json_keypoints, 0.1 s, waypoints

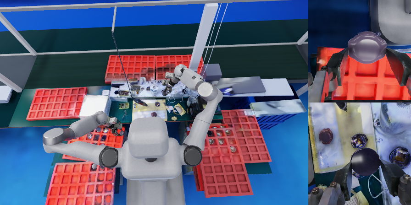R 582 -124 320, -6 36 -93, 100 -4 -8, 43. L 287 279 161, -12 -34 -93, -99 5 11, 53. Camera -148 -28 1544, 46 0 -89, -3 -100 -2
{"right": {"points": [589.6, -166.8, 431.8, 551.0, -122.5, 322.6, 613.3, -125.2, 317.4]}, "left": {"points": [301.4, 319.2, 272.8, 250.6, 280.4, 164.8, 323.4, 276.9, 156.7]}}

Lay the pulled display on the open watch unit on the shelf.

{"right": {"points": [607.5, -165.9, 425.7, 577.7, -133.8, 311.4, 626.0, -135.3, 308.6]}, "left": {"points": [290.2, 319.4, 256.1, 253.0, 291.3, 142.9, 301.6, 286.7, 138.6]}}
